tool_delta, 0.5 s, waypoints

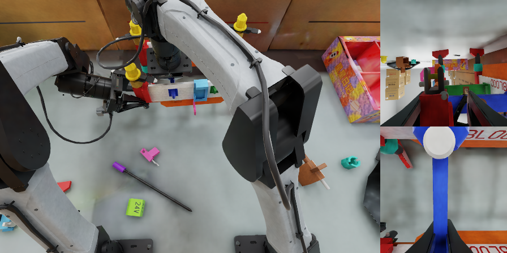R -50 409 352, -1 96 27, 100 -1 9, 10. L -133 439 306, 86 49 11, -11 -3 99, 46. Camera 553, 0 90 43, 100 0 0

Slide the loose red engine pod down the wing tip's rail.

R500500500500500500490 L501491501500500500501
